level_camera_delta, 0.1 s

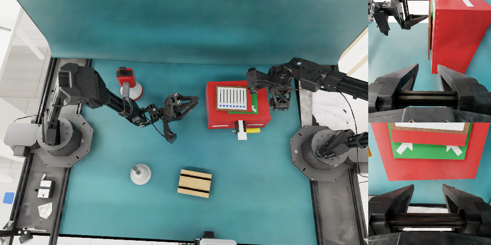R 316 875 413, 1 100 0, 1 0 100, 50. L 40 892 407, 94 1 33, -1 100 0, 29. Camera 988, 0 94 34, 100 0 0

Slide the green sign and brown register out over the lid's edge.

R499499500501500500499 L500499500500500500499
